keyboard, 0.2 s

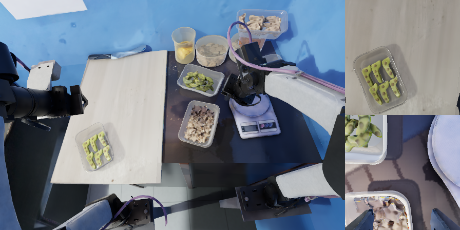R 151 585 369, -17 91 38, 86 32 -39, 44. L -324 384 240, -6 88 47, 99 1 11, 90. Camera 703, -10 89 45, 99 11 0

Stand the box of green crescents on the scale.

R> d7 r6 w20 e1
